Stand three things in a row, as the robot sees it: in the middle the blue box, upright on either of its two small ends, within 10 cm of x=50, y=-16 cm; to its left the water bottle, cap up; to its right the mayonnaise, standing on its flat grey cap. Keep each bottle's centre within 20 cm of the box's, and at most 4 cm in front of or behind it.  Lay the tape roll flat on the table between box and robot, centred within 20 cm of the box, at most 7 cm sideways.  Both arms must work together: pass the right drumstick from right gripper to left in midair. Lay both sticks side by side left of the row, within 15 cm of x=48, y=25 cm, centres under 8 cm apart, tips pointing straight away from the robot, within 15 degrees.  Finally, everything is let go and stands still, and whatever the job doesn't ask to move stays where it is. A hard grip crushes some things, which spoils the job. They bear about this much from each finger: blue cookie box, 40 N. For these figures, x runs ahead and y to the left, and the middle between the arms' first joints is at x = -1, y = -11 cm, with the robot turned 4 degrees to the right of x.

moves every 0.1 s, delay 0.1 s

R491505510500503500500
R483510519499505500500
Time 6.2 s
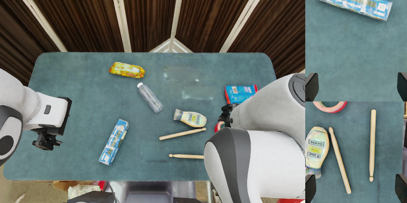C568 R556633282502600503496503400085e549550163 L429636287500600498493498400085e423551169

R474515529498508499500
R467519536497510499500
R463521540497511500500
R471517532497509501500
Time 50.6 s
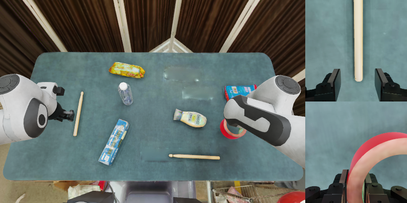C568 R595688311500600500475499403015e566549227 L407681307500600500600500500038e424544219

R500498500 L501501502
L500501502
L499500502
L499500502
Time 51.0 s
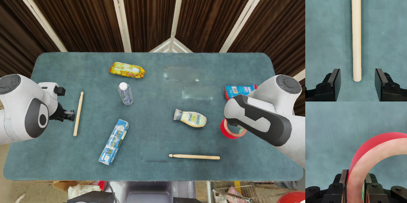C568 R595687311500600500475499403015e566549227 L407681307500600500600500500038e424544220

L499499502
L499499502
L499499502
hold
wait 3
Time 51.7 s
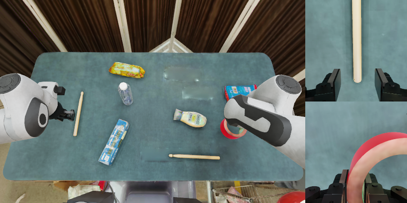C568 R595687311500600500475499403015e566549226 L407681308500600500600500500038e424544220

hold
R495490501
R489480502500499500490
R474478503500498500490
R462479505500497499490
R453484505500496499490
R449490503500497499490
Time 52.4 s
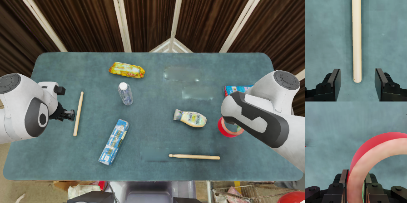C568 R587681313500600500478500402015e562547224 L407681308500600500600500500038e424544220

R448495502500498500490
R450497502500498500490
R451497503
R452497504500498499490
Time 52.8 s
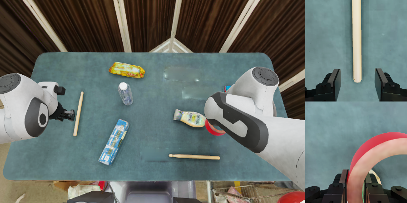C568 R574681314499600500482500402015e558546222 L407681308500600500600500500038e424544220

R452497504
R451498504500498499490
R451498504500498499490
R452498504500498499490
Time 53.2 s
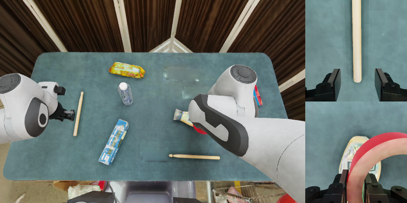C568 R557680315499600500486500401015e554546222 L407681308500600500600500500038e424544220

R452499505500497499490
R452499506
R453500507500497499490
R453501509
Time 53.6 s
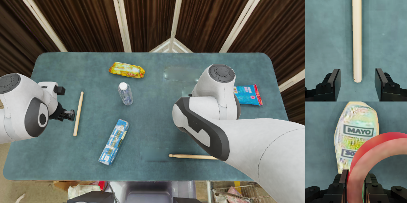C568 R543680316499600500489500401015e551546223 L407681308500600500600500500038e424544220

R452502511500497499490
R452504513500497499490
R452508514500497499490
R451511514499497499490
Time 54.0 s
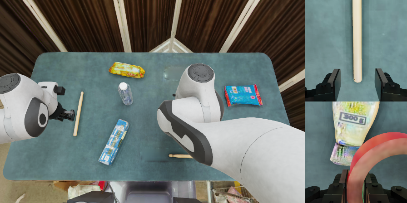C568 R528679316499600501493501400015e549547224 L407681308500600500600500500038e424544220

R452513514499497499490
R453520514499497499490
R455527515499497500490
R458531515
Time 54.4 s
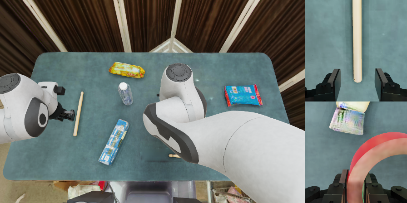C568 R515683317500600500497500400015e548549230 L407681308500600500600500500038e424544220

R467540515500498500490
R475548515
R481553514501499500490
R488550513
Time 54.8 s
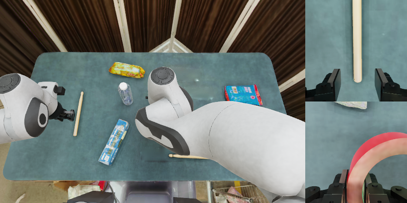C568 R507693318500600499500499400015e548554239 L407681308500600500600500500038e424544220

R491543513
R493533513
R494524513
R494516512
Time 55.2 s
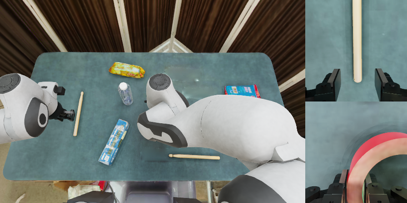C568 R507702318500600498500498400015e548559247 L407681308500600500600500500038e424544220

R495510511
R495507510503500500490
R495507510503500500490
R496507509503500500533
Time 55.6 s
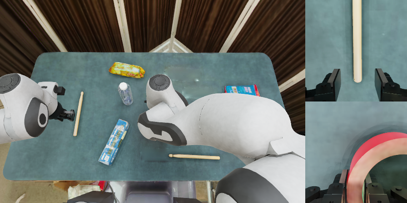C568 R506703319499600498500498400015e548560248 L407681308500600500600500500038e424544220

R496507509503500499533
R496507507502500500533
R497506504501500500524
R498505502500500500515
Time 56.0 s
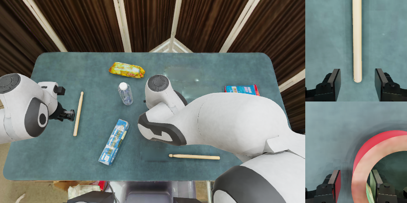C568 R505704321500600500500500400043e547561249 L407681308500600500600500500038e424544220

R500503501500500500505
hold
hold
hold
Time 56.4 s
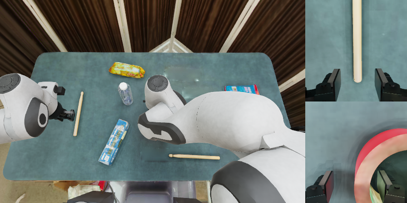C568 R505705322500600500500500400048e547561250 L407681308500600500600500500038e424544220

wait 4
R501485499
R501471499
R500448498500498500500
R500430494499496500500
R492425481498487499500
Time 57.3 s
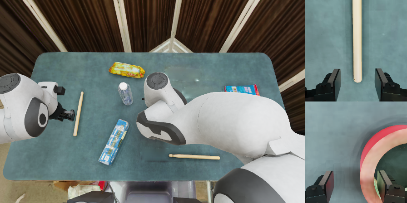C568 R504697323499600502501502400048e547558245 L407681308500600500600500500038e424544220

R484428469498480499500
R477446459498477499537
R474463452497476499537
R480478455497480499534
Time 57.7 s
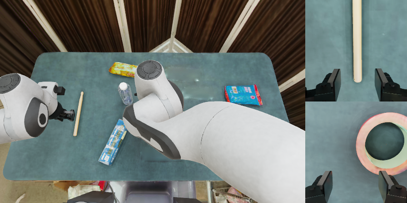C568 R495678318499600503520503402060e545550232 L407681308500600500600500500038e424544220

R481487457497480499525
R479490458497479499516
R482492463497481500507
R478492461497480500500
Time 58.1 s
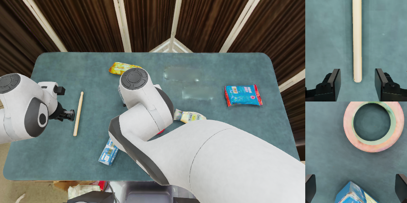C568 R487675309500600503539503408085e542547224 L407681308500600500600500500038e424544220

R476491459497479499500
R481493464497482499500
R478493462497481499500
R477494460498479499500
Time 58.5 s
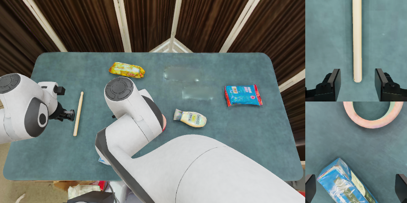C568 R479673300499600502555502416085e539546220 L407681308500600500600500500038e424544220

R481496465498481499500
R479496462498481499500
R478497461497480499500
R481497465497482499500
